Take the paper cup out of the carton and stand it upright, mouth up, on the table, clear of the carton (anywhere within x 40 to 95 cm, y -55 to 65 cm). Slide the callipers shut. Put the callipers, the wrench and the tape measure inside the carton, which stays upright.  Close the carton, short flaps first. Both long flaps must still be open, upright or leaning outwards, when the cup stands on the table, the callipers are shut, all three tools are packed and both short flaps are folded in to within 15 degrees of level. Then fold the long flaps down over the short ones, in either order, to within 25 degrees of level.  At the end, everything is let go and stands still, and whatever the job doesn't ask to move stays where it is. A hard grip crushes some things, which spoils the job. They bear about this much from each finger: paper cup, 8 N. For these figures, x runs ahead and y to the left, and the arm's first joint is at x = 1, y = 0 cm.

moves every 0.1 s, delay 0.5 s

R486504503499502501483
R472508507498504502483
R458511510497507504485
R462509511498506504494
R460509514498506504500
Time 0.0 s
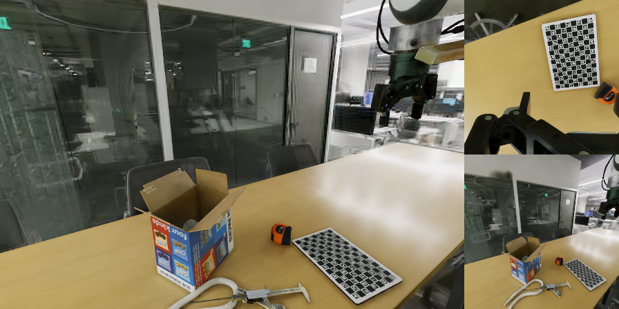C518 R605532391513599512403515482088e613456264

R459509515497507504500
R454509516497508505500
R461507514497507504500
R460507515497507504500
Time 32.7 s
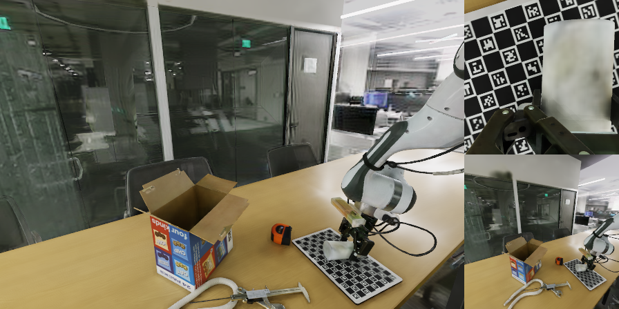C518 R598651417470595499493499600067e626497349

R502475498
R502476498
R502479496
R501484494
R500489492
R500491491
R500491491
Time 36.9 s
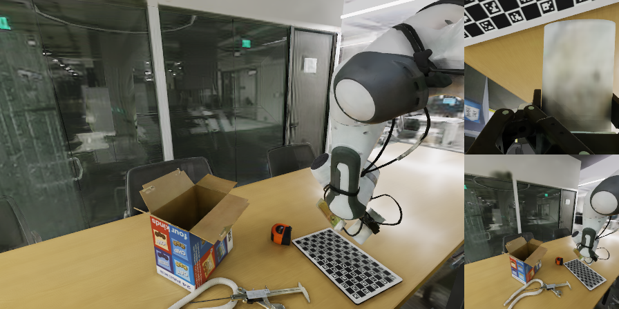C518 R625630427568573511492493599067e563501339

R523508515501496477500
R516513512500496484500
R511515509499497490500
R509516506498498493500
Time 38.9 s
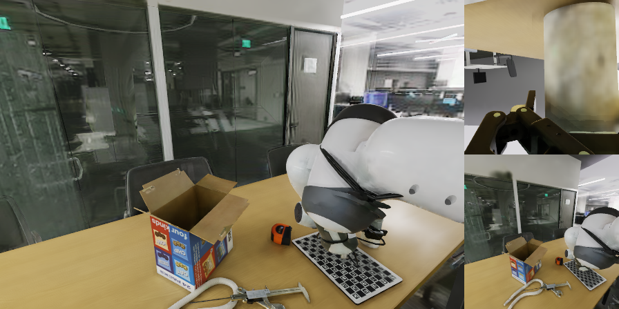C518 R638637434593531517485491599087e550537339

R497498499
R498498498
R498498497
R499498497
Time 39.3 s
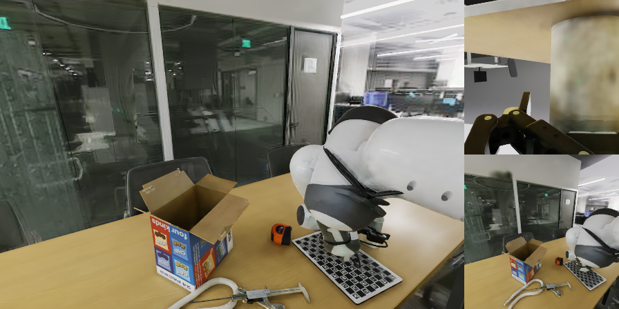C518 R640639434594531516485494599088e552538341

R500498497
R500499497
R501500497
R501500497
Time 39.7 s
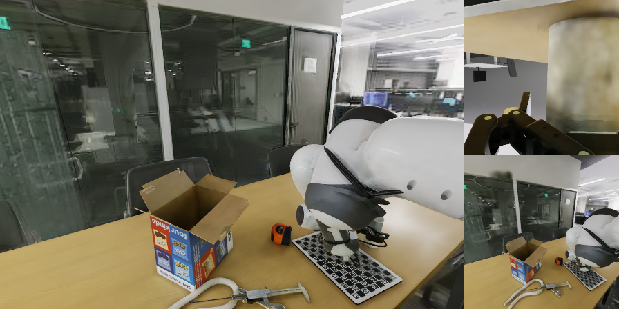C518 R639639435594531516485494599088e552537341

R501500498
hold
hold
hold
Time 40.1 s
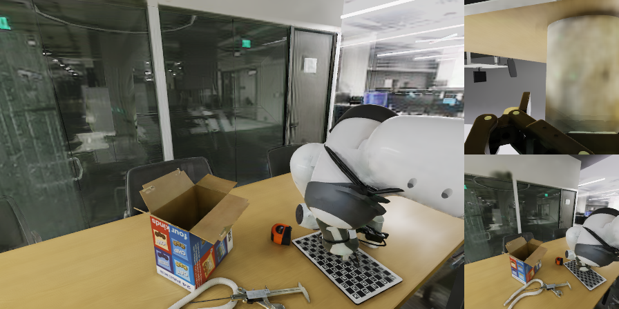C518 R639639434593532516485494599088e552537341

hold
R485496499
R471491498
R472490498
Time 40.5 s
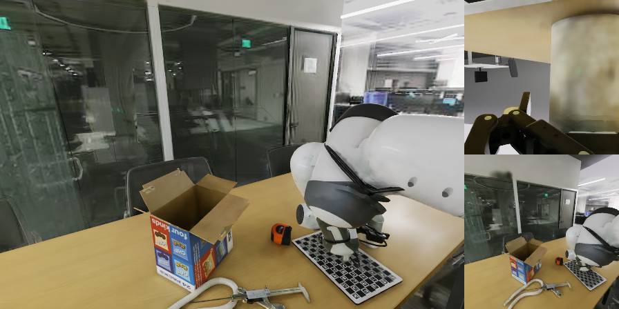C518 R639639434594532515486494599088e552536341

R464486495
R462484493500500501500
R469487492
R467486486499499507500
R466485481499498512500
R467485479499498515500
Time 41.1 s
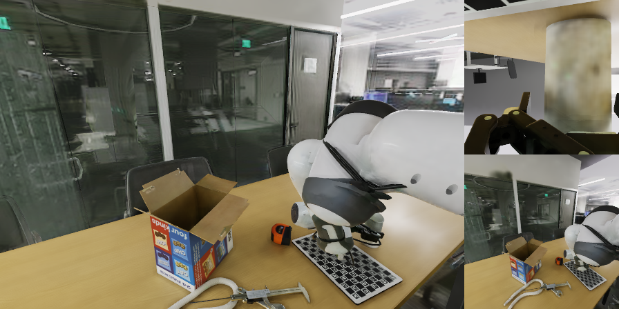C518 R632637434593532517485493599088e550534339

R464483476499497518500
R462482474498496520500
R465483475498496520500
R464483474498495520500
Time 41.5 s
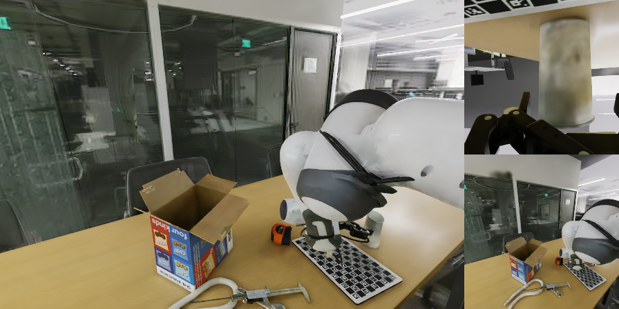C518 R621633433592535519483492598088e547527334

R464483475498494521500
R466484477498494519500
R465485478498494519474
R463487479498495518474
